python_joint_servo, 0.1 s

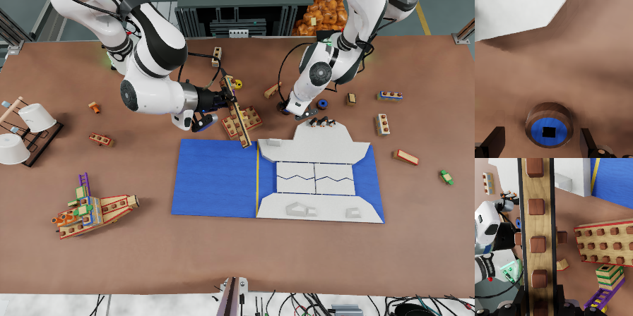R joints 11 16 30 -113 51 123 -7, 378 -8 252, -38 64 -67, 10 -69 -72, 32. L joints -41 10 -2 -150 -25 149 -40, 262 246 28, -25 -7 -97, 33 -94 -2, 77. Camera 826 30 936, -33 -2 -94, 0 100 -2
right.servo_j([0.187, 0.273, 0.518, -1.980, 0.895, 2.150, -0.117])
right.gripper.move(0.032)
left.servo_j([-0.708, 0.170, -0.033, -2.623, -0.428, 2.599, -0.693])
left.gripper.move(0.077)

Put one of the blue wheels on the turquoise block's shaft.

right.gripper.move(0.000)
left.servo_j([-0.708, 0.208, -0.042, -2.609, -0.444, 2.625, -0.666])
left.gripper.move(0.078)
